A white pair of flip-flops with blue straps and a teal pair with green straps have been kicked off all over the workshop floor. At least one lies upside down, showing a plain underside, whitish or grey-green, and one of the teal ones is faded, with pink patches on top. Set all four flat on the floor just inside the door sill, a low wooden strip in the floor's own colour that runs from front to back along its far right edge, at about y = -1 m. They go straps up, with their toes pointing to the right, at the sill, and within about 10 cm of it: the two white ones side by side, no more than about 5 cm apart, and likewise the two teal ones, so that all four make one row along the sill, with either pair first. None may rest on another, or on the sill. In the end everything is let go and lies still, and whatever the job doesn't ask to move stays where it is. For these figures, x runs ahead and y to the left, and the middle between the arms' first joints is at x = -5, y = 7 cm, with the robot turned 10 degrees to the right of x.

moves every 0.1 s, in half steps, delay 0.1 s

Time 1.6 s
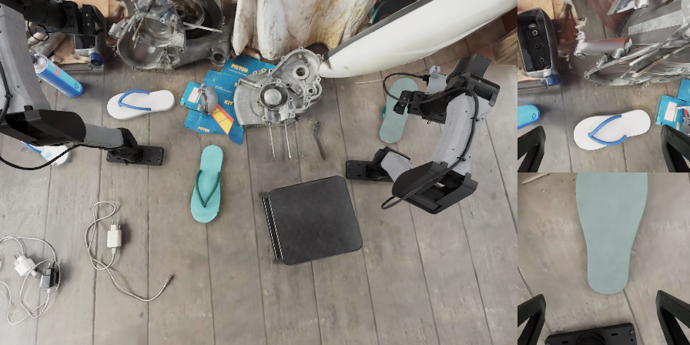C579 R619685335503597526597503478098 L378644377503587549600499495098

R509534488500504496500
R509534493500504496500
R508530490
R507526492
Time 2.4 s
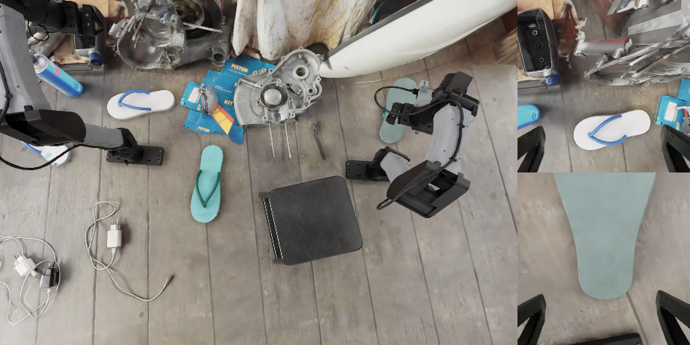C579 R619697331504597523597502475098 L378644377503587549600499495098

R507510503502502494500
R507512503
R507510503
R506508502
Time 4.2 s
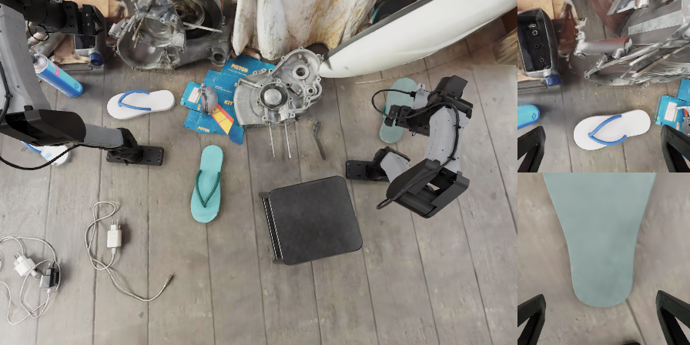C579 R620701332506597523596501474098 L378644377503587549600499495098

hold
hold
R503518508
R506536513
R503550510
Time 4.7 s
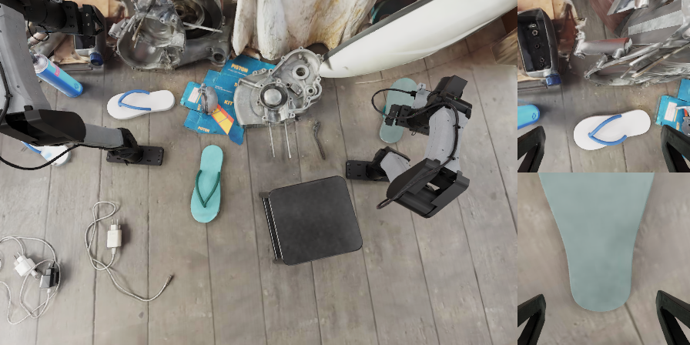C579 R621703333507597525596500473098 L378644377503587549600499495098

R500550506494500504500
R498536506
R497532503
R499528504
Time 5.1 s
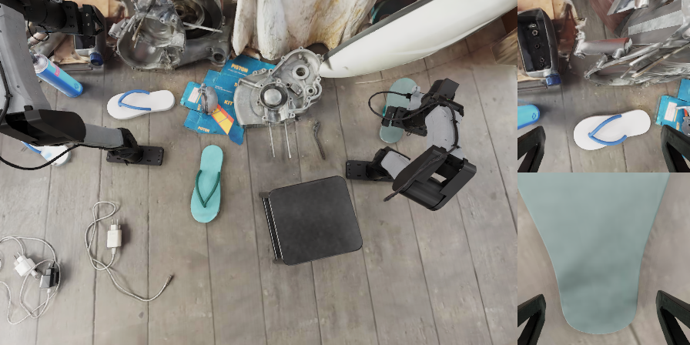C579 R622710335506597523596500473098 L378644377503587549600499495098

R497526503
R496520500
R497516501
R497516503
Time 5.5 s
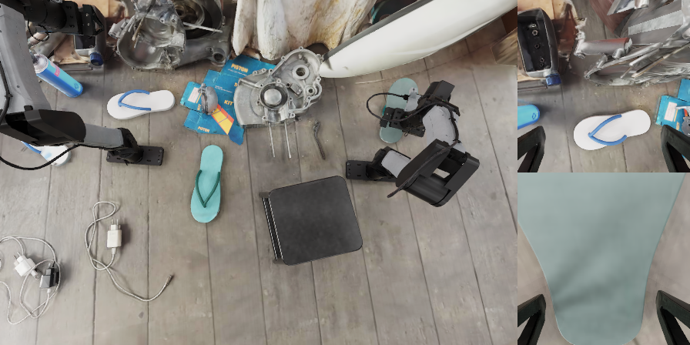C579 R622714335506597523596500473098 L378644377503587549600499495098

R497518503
R496514500
R498514499
R497512501
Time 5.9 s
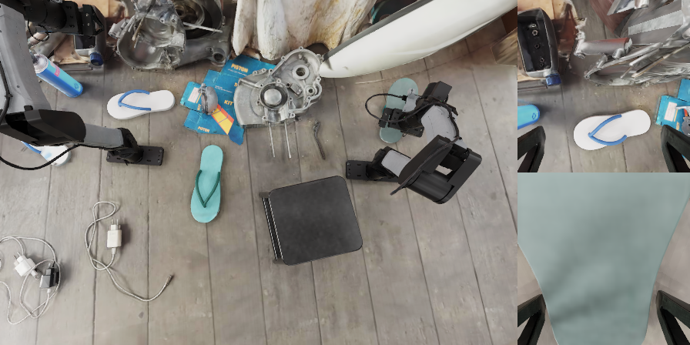C579 R622716336506597523596501473098 L378644377503587549600499495098

R498510499
R496506499
R496504499
R498504499
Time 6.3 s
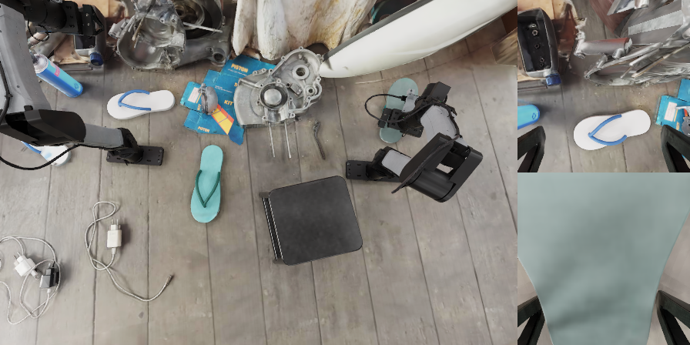C579 R622717336506597523596501473098 L378644377503587549600499495098

hold
hold
hold
hold
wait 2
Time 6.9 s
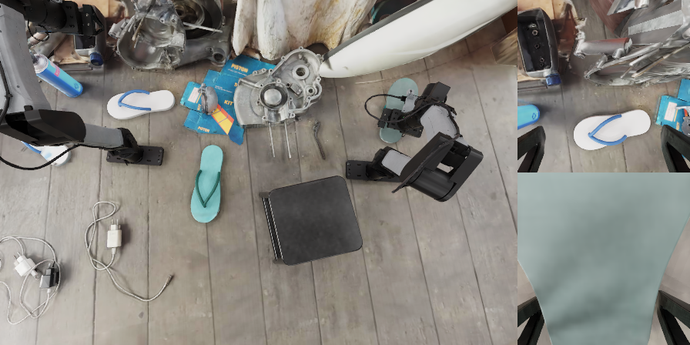C579 R622717336506597523596501473098 L378644377503587549600499495098

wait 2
R498500499500498500460
R498500499500500500460
R500500500500500500460
R498500499500500500460
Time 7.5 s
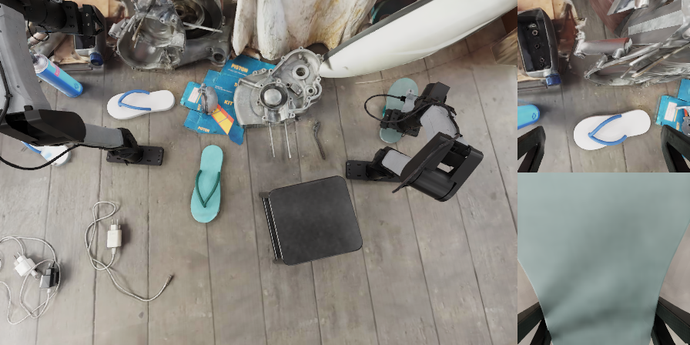C579 R622717336506597523596501473079 L378644377503587549600499495098

R498500499500500500460
R489482496 L522502500504506495460
R478466492 L546504498506512489460
R468444488502504501490 L572504497511520483472
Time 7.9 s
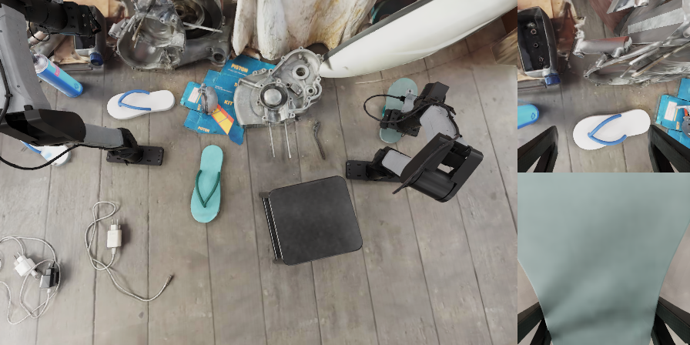C579 R621717335506597522597500474079 L379646377504588548600499494068

R470426495506508502490 L588496493517524477489
R478410507513520505490 L597492487520528471495
R480402514518530509490 L600494484516528468500
R478412513517540517490 L602496485513530466500
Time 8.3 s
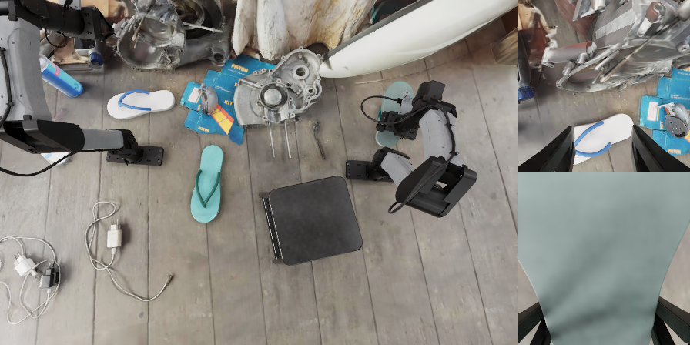C579 R614709329502599517596503471079 L391648377518583552598491481049

R475420514517544522490 L604498484513530466500
R466424515517544530490 L603498483511530466500
R458422516517542534490 L602496479509530465500
R446418518516536538490 L601494476509530465500
